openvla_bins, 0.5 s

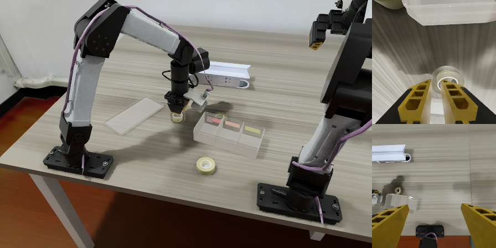R 383 -194 648, 11 36 93, 97 14 -17, 94. L -22 -46 911, -1 75 66, -42 60 -69, 15. Camera 608, -1 -75 -66

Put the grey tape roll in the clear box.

128 128 128 128 128 128 255 177 125 85 129 129 127 0
